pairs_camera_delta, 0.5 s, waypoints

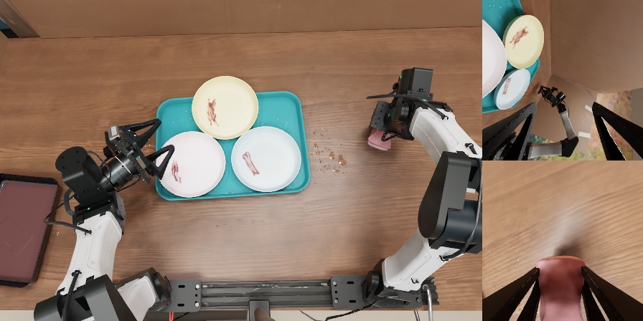R 375 -102 917, 10 -5 99, 94 33 -8, 48. L -167 -50 749, 70 -63 34, -18 -61 -77, 80. Camera 898, -2 -33 -94

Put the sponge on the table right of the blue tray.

R: position x=+16 y=+2 z=+24 rotation rx=-1.5 ry=+2.4 rz=-2.2 grip=-6 | L: position x=+0 y=+0 z=+0 rotation rx=+0.0 ry=+0.0 rz=+0.1 grip=-1
